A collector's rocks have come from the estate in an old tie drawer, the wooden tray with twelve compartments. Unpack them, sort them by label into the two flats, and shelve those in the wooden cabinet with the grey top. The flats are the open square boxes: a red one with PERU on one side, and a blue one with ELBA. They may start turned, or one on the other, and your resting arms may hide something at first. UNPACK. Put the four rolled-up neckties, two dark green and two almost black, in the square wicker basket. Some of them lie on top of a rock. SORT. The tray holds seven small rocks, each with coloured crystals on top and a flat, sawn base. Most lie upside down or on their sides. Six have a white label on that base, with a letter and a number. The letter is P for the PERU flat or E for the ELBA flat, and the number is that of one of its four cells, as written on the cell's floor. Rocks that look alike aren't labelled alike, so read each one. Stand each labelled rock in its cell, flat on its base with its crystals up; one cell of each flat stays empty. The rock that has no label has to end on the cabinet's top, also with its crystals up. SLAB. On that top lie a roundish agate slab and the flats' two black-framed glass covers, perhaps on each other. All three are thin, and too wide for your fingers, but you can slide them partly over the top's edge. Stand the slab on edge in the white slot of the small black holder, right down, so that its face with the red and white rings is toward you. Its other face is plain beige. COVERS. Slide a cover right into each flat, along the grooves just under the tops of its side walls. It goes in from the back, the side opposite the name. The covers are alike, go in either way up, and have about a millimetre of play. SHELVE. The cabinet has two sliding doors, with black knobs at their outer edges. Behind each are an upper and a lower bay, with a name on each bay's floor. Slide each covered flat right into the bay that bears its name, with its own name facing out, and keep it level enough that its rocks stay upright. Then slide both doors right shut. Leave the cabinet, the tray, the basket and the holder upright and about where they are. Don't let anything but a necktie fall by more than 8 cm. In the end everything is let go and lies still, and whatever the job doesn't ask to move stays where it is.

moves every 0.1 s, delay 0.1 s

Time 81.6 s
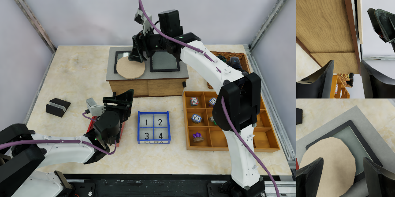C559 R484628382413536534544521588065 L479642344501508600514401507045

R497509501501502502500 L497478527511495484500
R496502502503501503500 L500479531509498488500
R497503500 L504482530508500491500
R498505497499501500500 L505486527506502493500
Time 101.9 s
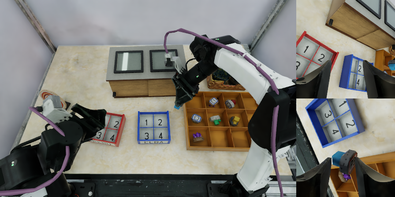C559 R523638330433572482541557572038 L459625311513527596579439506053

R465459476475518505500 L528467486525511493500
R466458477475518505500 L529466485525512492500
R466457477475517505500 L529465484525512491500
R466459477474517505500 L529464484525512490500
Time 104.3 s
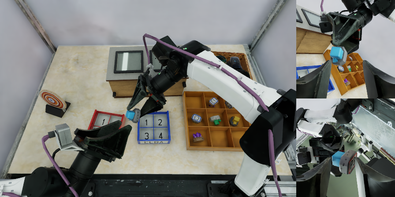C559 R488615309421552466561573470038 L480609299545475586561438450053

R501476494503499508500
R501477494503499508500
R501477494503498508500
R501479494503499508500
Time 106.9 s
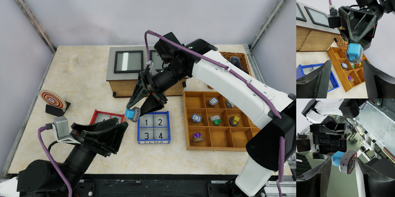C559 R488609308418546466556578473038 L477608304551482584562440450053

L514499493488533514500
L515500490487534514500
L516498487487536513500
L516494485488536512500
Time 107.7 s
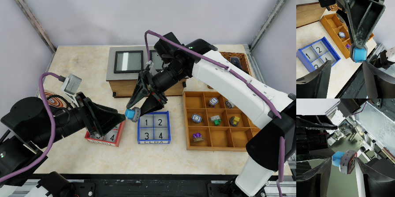C559 R488609308418547466556578473038 L478610306584519550550440438053

L505485486502519502500
L503484489505512500500
L502483493506508499500
L501482498507505498500
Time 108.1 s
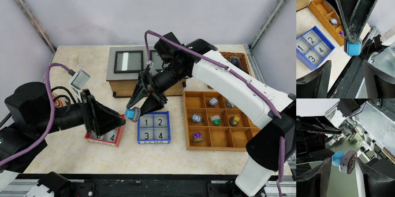C559 R488609308418547466556578473038 L479611303589523540545439435053

L501481500507504498500
L500483502507502498500
L500489502505501499500
L500495502
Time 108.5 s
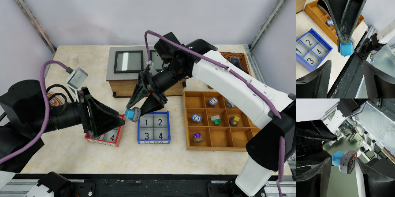C559 R488609308418547466556578473038 L479606302590520538542441431053

L500498503
L500498503
L500498503
L500498502
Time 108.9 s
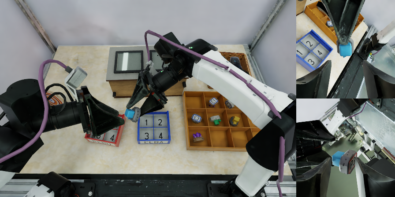C559 R488609308418547466556578473038 L479606303590520538542442430053

hold
hold
hold
hold
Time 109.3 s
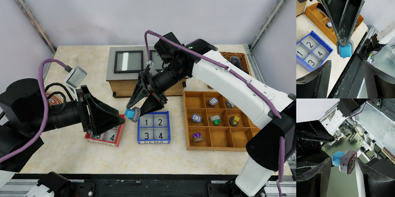C559 R488609308418547466556578473038 L479606303590519538542442430053

hold
L507503505500498500500
L513505509501497500500
L515506510501496500500
L516510509499497501500
L513512508498496501500
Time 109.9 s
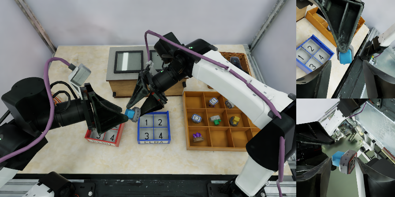C559 R488609308418547466556578473038 L483605305590518539542445428053

L512513506497497501500
L511513504496497500500
L510513503496498500500
L507513502496498500500
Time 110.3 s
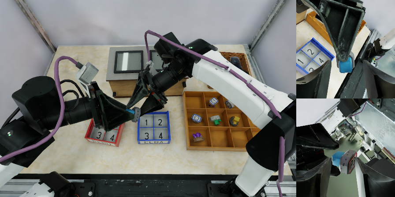C559 R488609308418547466556578473038 L486606307590517540543445428053

L507515500495499501500
L508517498495499501500
L508518497494500501500
L506517497495500501500
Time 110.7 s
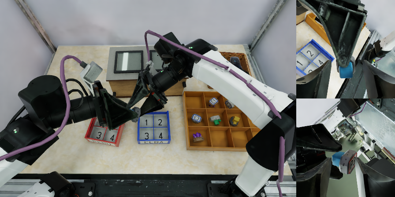C559 R488609308418547466556578473038 L489607308590518539542444428053

L503517497495499502500
L502516496495499501500
L501516496495499501500
L501516496495499501500
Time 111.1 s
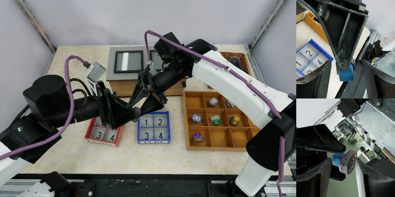C559 R488609308418547466556578473038 L489608308590519539542444429053

L501513497496499502500
L501506498
L500502499
L499501500499500500470
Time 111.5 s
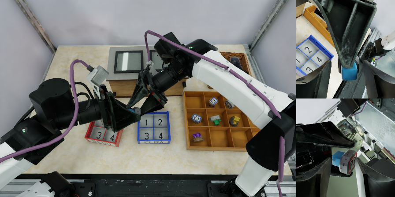C559 R488609308418547466556578473038 L489611307590521539544442431053

L499501499499500500470
L499501499499500500478
L499502500500500501491
L499502500500500501491
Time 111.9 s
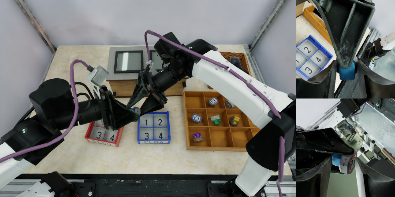C559 R488609308418547467556578473037 L490611307590521539543442431033

L499502499500500501491
L499502499
L499502499
L499502500
L499502499
L499502499
L500502499
L500502500
L500502501
L499502501
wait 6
R500499500500500500517
R500499500500500500517
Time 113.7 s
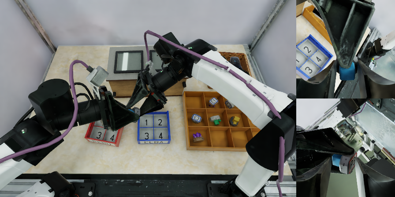C559 R488609308418547466556578473040 L489611306590521539544442431034

R499499500500500500514
L502494501
L503490502502500497490
L503490502502500497490
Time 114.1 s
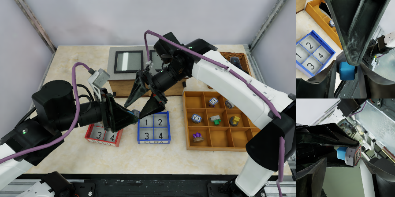C559 R488609307418547466556578473053 L489614306589525539546442433034

L503490502502500497490
R500501500 L502490502501500497490
R501501500499501499500 L502491502501500497490
R507498502 L497496500
R513495505 L493500497500500499490
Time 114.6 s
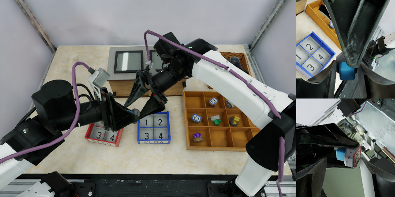C559 R488609307418547466556578473053 L489613307589523539545442432034

R526497509503501496500 L484509497498498505490
R538501515507501494500 L477519497496496510490
R545514514510500490510 L474529497493495516490
R547527511512500485510 L474534498492494519490
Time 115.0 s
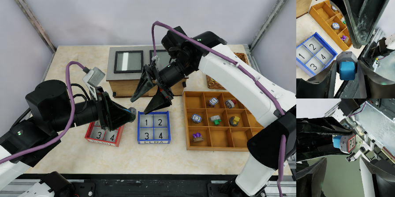C559 R496606312418549470556579474056 L485614307587527542550443434034

R543533506512499483507 L475532500492493520490
R544535504513499481500 L475528502493493520490
R547536503514499481500 L474526504494492521490
R547533503514500481500 L474526503495492520490
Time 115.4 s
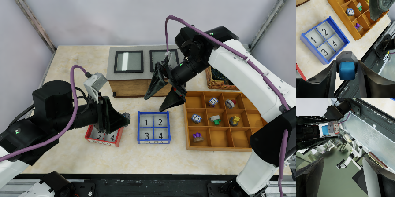C559 R506614315425562477566573481063 L479623308578543545562448441034

R549530504516500481500 L472526503494492521490
R549530504516500481500 L471527502494492521490
R547530504515499481500 L473524502494493520490
R548532506516500481488 L472525502494493521490
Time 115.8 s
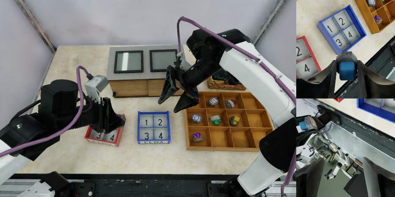C559 R518621316435575486576564487063 L473630309566558548575457449034

R549532509516500481488 L471524501494492521490
R548531509516500481492 L473522501494493520490
R548530512517500481500 L472522500494493521490
R549531513518499481500 L472523500494493521490
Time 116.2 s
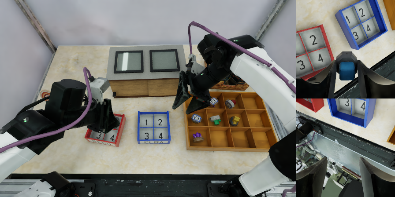C559 R529628318447584495584553493052 L467637311552571549584468457034

R547530512517499481500 L473521500494494520490
R549530514518500481500 L472522499494494521490
R549530515518500480500 L472521499494494521490
R548529515518500481500 L473519499494494521490
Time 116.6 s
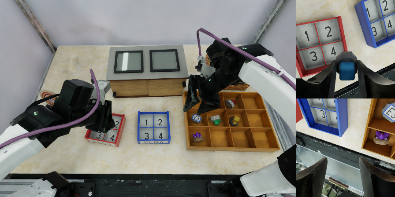C559 R540635319459591506591541498052 L461644312535580548592480465034

R549528516518500480500 L472520499494494521490
R550528517518500480500 L472519499494493522490
R549526516517500480500 L472518498494493521490
R548524516517500480500 L473517497494493520490
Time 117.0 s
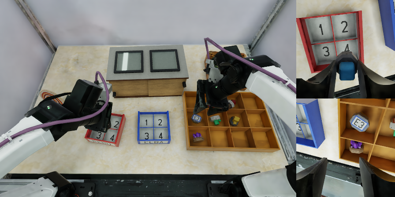C559 R551643321472594518596528501052 L455651313518587545596495471034

R544522516516500482500 L474514497494493518490
R540519515515500483500 L476511497495494517490
R536516514513501485500 L478509496495494515490
R531512513512501486500 L481506496495495513490
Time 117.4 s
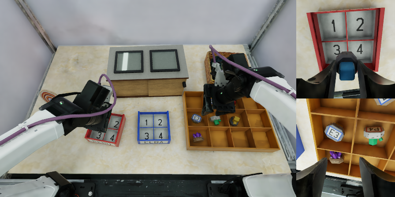C559 R560649323483595527599517503052 L450656314504590543597507476034

R528510511510501488500 L483504495496496511490
R525508509509501489500 L485502495496496510490
R523507507508501490500 L485501494497497509490
R522507506507501490500 L486501494496497509490
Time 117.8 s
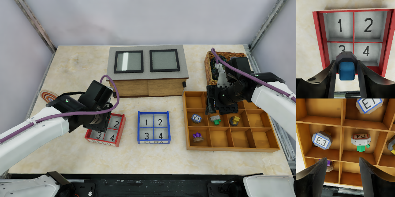C559 R564651325488594533599511504052 L448658315498591542597512478034

R521507505507501491500 L486501493496497508490
R522507505506501491500 L486502493496497509490
R520506503506501491500 L486500493496497508490
R517504503505501492500 L487499493497497507490
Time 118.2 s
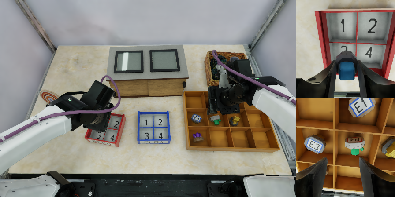C559 R566653326491593536600508504052 L447659315495591541597515479034

R514502502504501493500 L489498492497498506490
R513502502504501494500 L489497492497498506490
R512502501503501494500 L489497492497498506490
R512502501503501494500 L489498492497498506490
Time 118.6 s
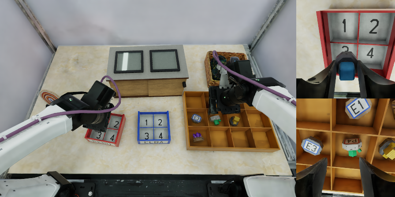C559 R567653326493592537600506505052 L446659315494591541597516480034

R511501500502501495500 L491498493497499505490
R508501501502501496500 L493498494497499504490
R505500501 L496499495498500502490
L498500497
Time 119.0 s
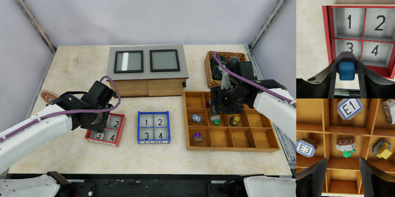C559 R570654326497592539600501504052 L444658314489591539596519481034

L499501498
hold
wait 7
R499505502 L502509502501500499490
R500509504502500501500 L503516505503500498490
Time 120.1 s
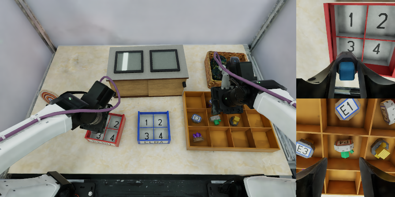C559 R570654326498592540600501504052 L444658313489592539596520481034

R500519505 L501530504503500498490
R501528505 L498540502
R501531505 L497538501
R501532506 L497532501500501500490
